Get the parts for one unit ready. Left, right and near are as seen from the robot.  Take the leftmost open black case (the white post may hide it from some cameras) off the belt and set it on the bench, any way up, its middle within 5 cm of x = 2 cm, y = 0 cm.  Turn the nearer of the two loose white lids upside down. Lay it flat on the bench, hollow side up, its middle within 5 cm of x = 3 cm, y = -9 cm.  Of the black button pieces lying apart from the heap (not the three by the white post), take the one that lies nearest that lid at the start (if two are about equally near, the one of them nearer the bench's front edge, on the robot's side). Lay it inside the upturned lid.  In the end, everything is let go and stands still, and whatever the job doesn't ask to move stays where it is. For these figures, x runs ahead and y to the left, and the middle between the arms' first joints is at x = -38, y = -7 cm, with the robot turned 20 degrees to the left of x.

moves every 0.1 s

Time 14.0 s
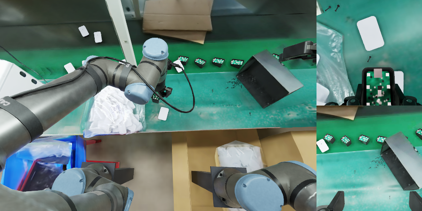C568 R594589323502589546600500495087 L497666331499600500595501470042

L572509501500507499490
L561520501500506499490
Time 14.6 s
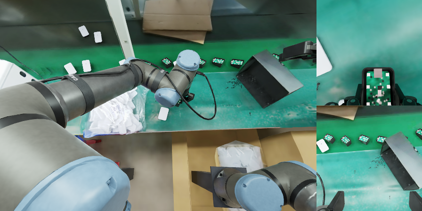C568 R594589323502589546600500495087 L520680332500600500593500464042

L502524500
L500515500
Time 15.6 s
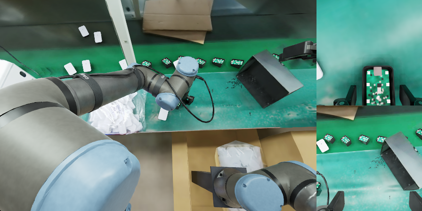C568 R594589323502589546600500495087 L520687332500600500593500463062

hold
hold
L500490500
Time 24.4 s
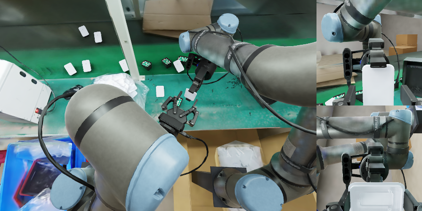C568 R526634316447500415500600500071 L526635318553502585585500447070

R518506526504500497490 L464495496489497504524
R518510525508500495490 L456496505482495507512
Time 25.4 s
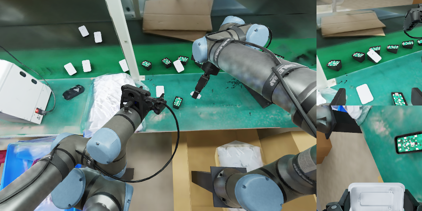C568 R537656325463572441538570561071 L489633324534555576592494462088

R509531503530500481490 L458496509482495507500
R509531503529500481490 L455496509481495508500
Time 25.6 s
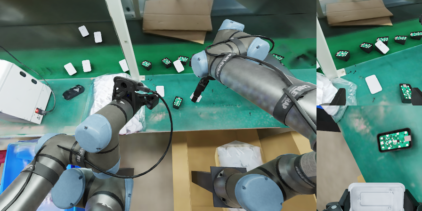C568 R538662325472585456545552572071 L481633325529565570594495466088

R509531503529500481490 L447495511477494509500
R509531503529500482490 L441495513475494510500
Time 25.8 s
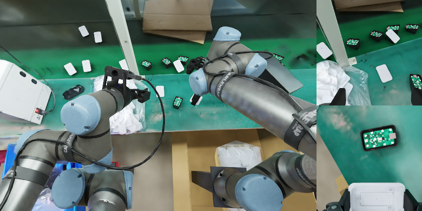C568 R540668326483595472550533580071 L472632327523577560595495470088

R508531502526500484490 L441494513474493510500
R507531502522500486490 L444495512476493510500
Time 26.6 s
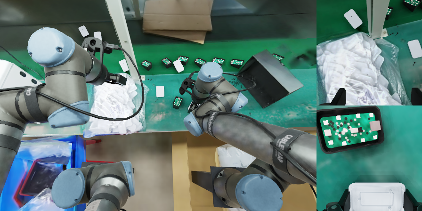C568 R542689326500600500553500585071 L450630332507594533598500480088

R500507500
R500505500
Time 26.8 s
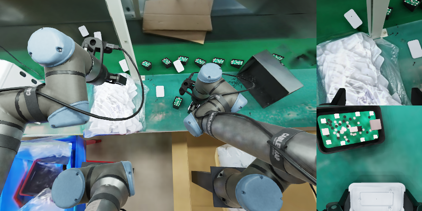C568 R542691326500600500553500585071 L450630332507594533598500480088

R500503500500500500514
R500502500500500500510
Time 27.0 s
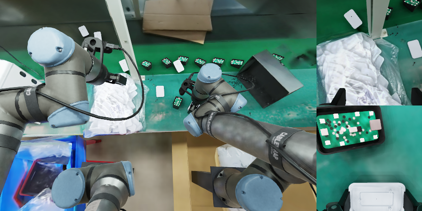C568 R542691326500600500553500585073 L450630332507594534598500480088

R500501500500500500510
R500500500500500500505
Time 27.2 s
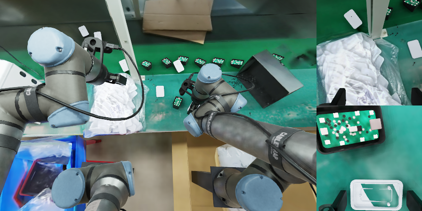C568 R542691326500600500553500585081 L450630332507594534598500480088

hold
hold
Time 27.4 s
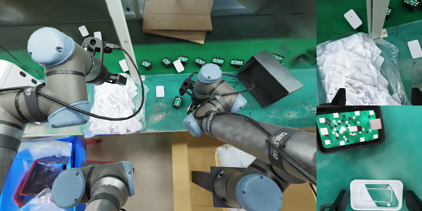C568 R542691326500600500553500585081 L450630332507594534598500480088

hold
R500489500
R500477500
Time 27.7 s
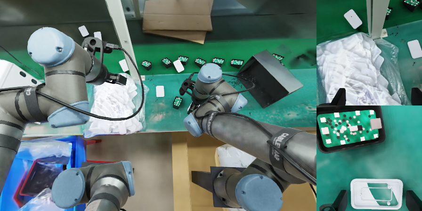C568 R543691326500600499553501585081 L450630332507594534598500480088

R499462501500501500500
R498457501500502500500
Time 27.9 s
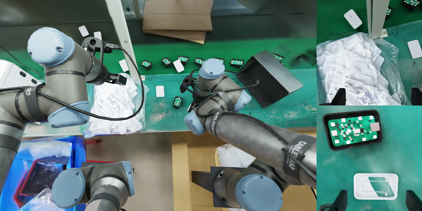C568 R543682326500600499553501585081 L450630332507594534598500480088

R491466502501508500460
R486479503501513500460
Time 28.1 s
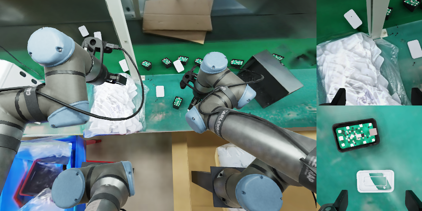C568 R542677326500600500555500583079 L450630332507594534598500480088

R476494505500523500460
R471498507500529500460
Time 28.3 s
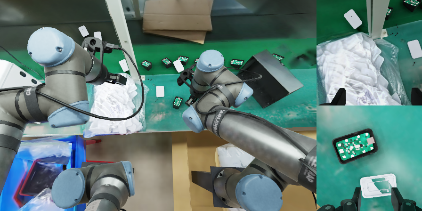C568 R537675328500600500569500572041 L450630332507594534598500480088

R466502507499534500473
R465501507500535500481
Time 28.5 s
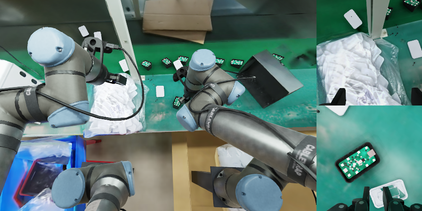C568 R531675329500600500583500556020 L450630332507594534598500480088

R464501507500536500500
R464502507500536500500
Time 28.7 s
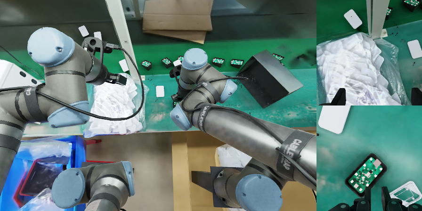C568 R524676330500600500594500535018 L450630332507594534598500480088

R464502508500535500500
R464502508500535500500
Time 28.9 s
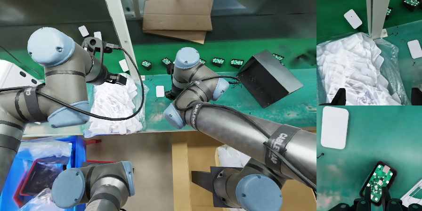C568 R518676331500600500599500514018 L450630332507594534598500480088

R464501507500535500500
R464501507500536500500
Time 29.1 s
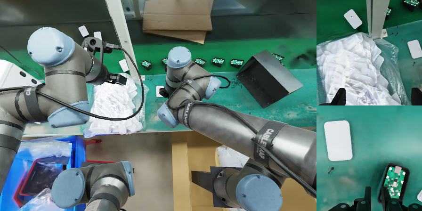C568 R511676333500600500600500491018 L450630332507594534598500480088

R464502507500536500500
R464502508500536500500
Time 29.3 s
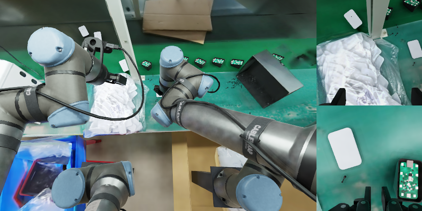C568 R505676334500600500595500469018 L450630332507594534598500480088

R466502508500534500500
R467501507500532500500
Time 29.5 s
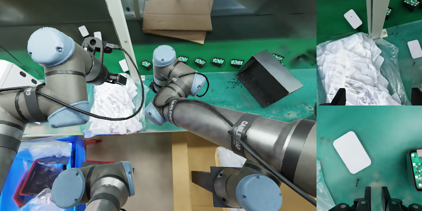C568 R498677335500600500586500449018 L450630332507594534598500480088

R473503505500526500500
R478505505500522500500
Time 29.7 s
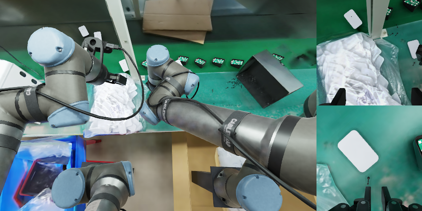C568 R494677336500600500577500436018 L450630332507594534598500480088

R487513503500513500500
R492518502500507500500
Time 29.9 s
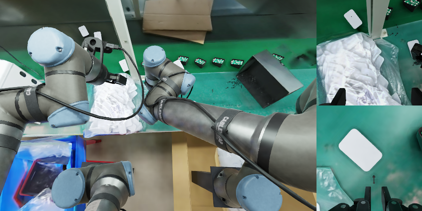C568 R491679336500600500571500430018 L450630332507594534598500480088

R498515500
R500507500
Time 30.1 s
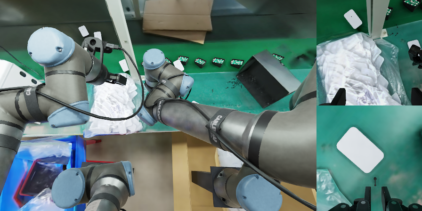C568 R491682337500600500570500429018 L450630332507594534598500480088

hold
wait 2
R502507502
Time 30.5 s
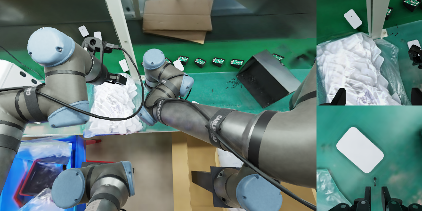C568 R491682337500600500570500429018 L450630332507594534598500480088

R504514503500498500500
R504517504
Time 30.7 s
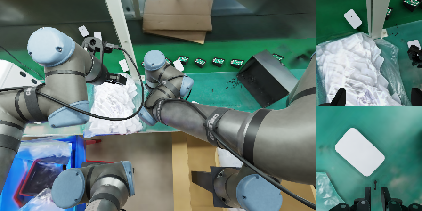C568 R492685337500600500571500430018 L450630332507594534598500480088

R503516502
R501512501
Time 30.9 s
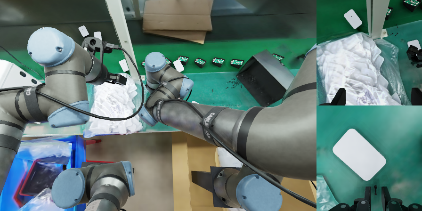C568 R492688337500600500572500430018 L450630332507594534598500480088

R501510500
R500505501
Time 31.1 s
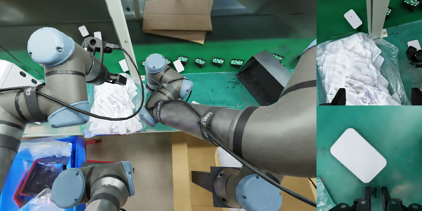C568 R492689337500600500572500430018 L450630332507594534598500480088

R501503501
R500501501500499500482
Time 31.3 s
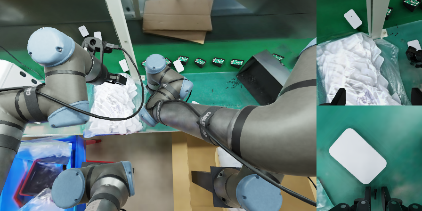C568 R492690338500600500572500430017 L450630332507594534598500480088

R500500500500499500482
R500500500500500500483
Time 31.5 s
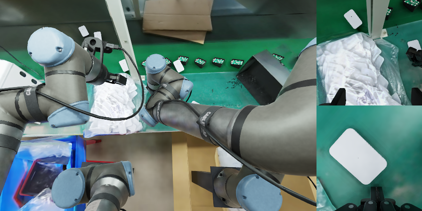C568 R492690338500600500572500431003 L450630332507594534598500480088

hold
hold
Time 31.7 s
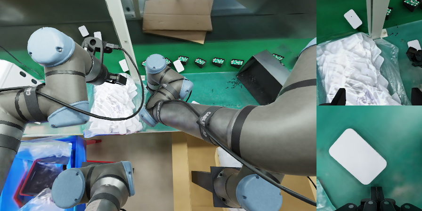C568 R492690338500600500572500430003 L450630332507594534598500480088

hold
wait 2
R500489500
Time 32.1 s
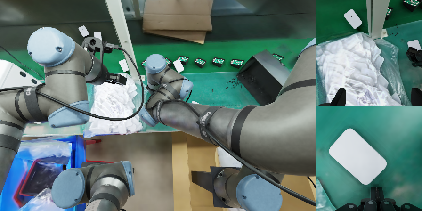C568 R492689337500600500572500430003 L450630332507594534598500480088

R500479500
R501465500
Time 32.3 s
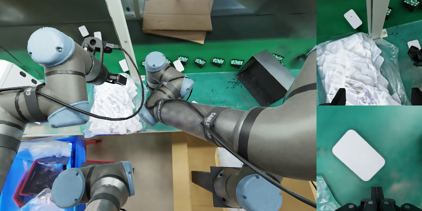C568 R492687337500600500572500430003 L450630332507594534598500480088

R502459500
R512467498
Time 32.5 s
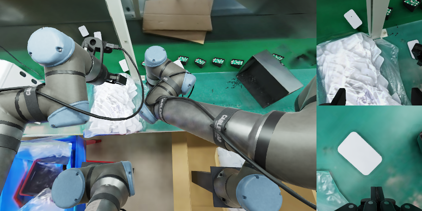C568 R493678337500600500572500431003 L450630332507594534598500480088

R522479496
R542497491
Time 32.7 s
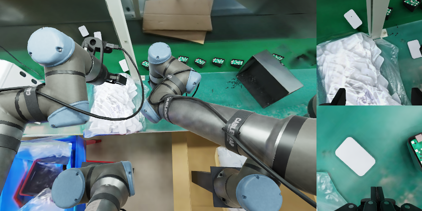C568 R498675336500600500572500431003 L450630332507594534598500480088

R553504488
R564510486
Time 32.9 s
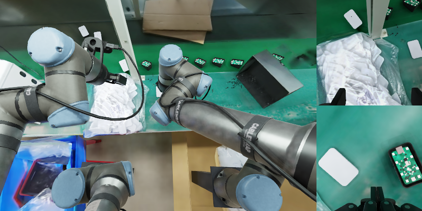C568 R505676335500600500572500431003 L450630332507594534598500480088

R565510486
R566510486
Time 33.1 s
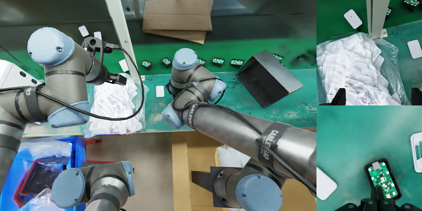C568 R520678332500600500572500431003 L450630332507594534598500480088

R563510486
R554508488
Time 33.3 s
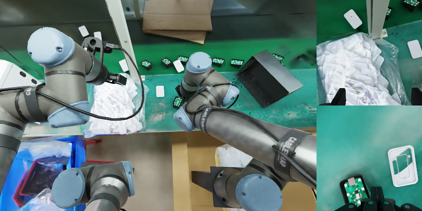C568 R531680329500600500572500431003 L450630332507594534598500480088

R545507490
R531505493
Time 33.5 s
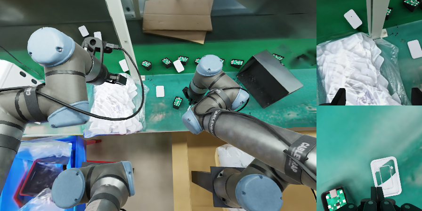C568 R537680328500600500572500431003 L450630332507594534598500480088

R522504495
R510502498
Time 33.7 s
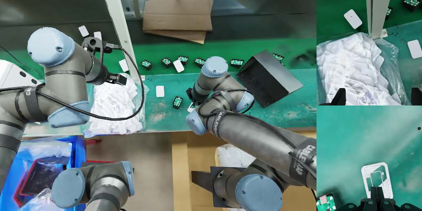C568 R542681327500600500572500431003 L450630332507594534598500480088

R504501499
hold
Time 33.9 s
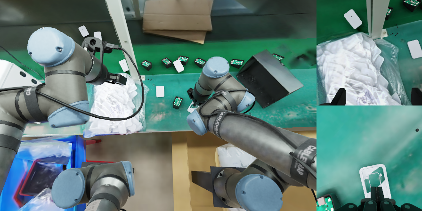C568 R543681327500600500572500431003 L450630332507594534598500480088

hold
R501508500
R501516499
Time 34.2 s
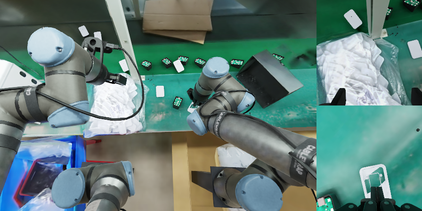C568 R543682327500600500572500431003 L450630332507594534598500480088

R501518499
R501514499
